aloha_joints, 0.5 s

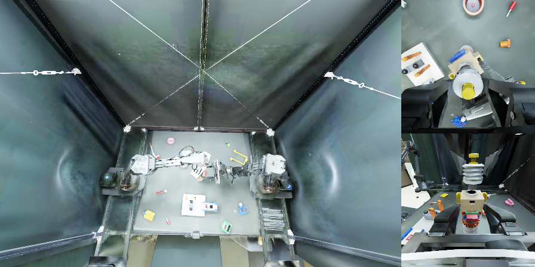R joints -15 11 56 -18 -70 6, 45 -33 164, -7 100 0, 100 7 0, 52. L joints 6 28 -40 1 101 -146, 44 -18 244, 2 1 -100, 87 -49 1, 40. Camera -196 16 1252, 43 -2 -90, 1 -100 3
[0.099, 0.482, -0.693, 0.023, 1.766, -2.551, 0.64, -0.258, 0.198, 0.972, -0.311, -1.215, 0.108, 0.81]

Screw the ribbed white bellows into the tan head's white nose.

[0.098, 0.476, -0.650, 0.020, 1.733, -2.551, 0.46, -0.258, 0.198, 0.972, -0.311, -1.215, 0.108, 0.63]
